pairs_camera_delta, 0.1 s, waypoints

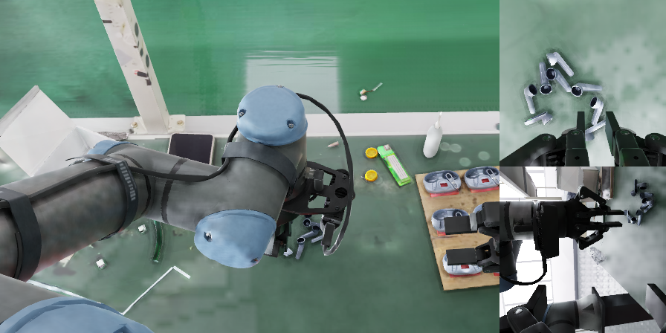R 249 98 780, -96 10 28, 29 53 80, 88. L 49 108 922, 9 54 84, -27 82 -50, 21. Camera 879, -9 -54 -84

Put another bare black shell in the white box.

R: position x=+0 y=+0 z=+0 rotation rx=+0.0 ry=-0.1 rz=+0.0 grip=+1 | L: position x=+4 y=+4 z=-2 rotation rx=-0.1 ry=-0.1 rz=-0.2
